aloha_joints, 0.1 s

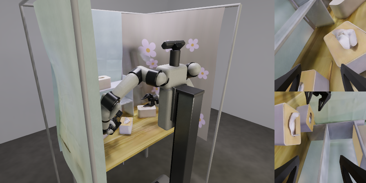R joints 23 34 8 -116 -46 -72 -26, 335 -72 217, 24 95 -20, 22 15 96, 62. L joints -5 74 -50 -96 -5 -44 10, 343 208 148, 62 -74 -27, -73 -41 -55, 61. Camera -629 809 795, 72 -60 -34, -64 -77 0
[-0.090, 1.287, -0.870, -1.669, -0.083, -0.760, 0.181, 0.68, 0.401, 0.594, 0.136, -2.024, -0.802, -1.258, -0.461, 0.69]

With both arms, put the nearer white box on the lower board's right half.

[-0.036, 1.248, -0.875, -1.674, -0.137, -0.722, 0.296, 0.63, 0.314, 0.560, 0.034, -1.917, -0.893, -1.215, -0.461, 0.61]
